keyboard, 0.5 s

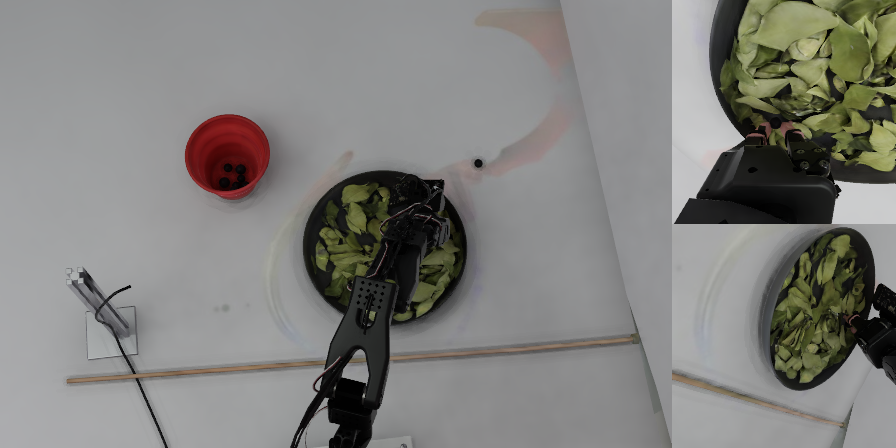R 127 1329 470, 26 90 35, -97 22 13, 10. Camera 1358, 0 94 34, 100 0 0

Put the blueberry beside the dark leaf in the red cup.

> d1 r12 i1 x5
